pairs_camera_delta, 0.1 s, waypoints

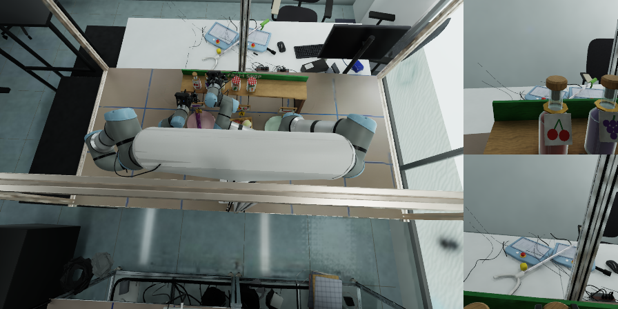R -83 -529 1366, 11 -74 67, 99 3 -13, 31. L -282 -428 1396, 13 -81 58, 99 12 -6, 62. Camera 1540, -1 -29 -96

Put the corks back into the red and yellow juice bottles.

R: position x=+1 y=-1 z=+1 rotation rx=+0.2 ry=+0.6 rz=+0.0 grip=-14 | L: position x=+0 y=+0 z=+0 rotation rx=+0.0 ry=-0.2 rz=+0.1 grip=+1
